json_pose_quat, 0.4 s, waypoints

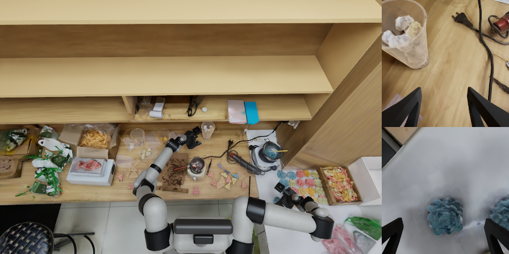R 238 -494 47, 24 25 -94, 71 -71 -1, 89. L 588 -15 130, 32 -69 -64, -91 -42 -1, 50. Camera -114 45 1346, 55 -1 -83, 0 -100 1
{"right": {"position": [0.238, -0.494, 0.047], "rotation": [0.072, -0.909, -0.377, -0.160], "gripper": 0.089}, "left": {"position": [0.588, -0.015, 0.130], "rotation": [0.225, 0.761, -0.492, 0.358], "gripper": 0.050}}

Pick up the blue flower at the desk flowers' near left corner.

{"right": {"position": [0.236, -0.496, 0.045], "rotation": [0.070, -0.910, -0.378, -0.156], "gripper": 0.084}, "left": {"position": [0.589, -0.015, 0.130], "rotation": [0.225, 0.762, -0.490, 0.359], "gripper": 0.049}}
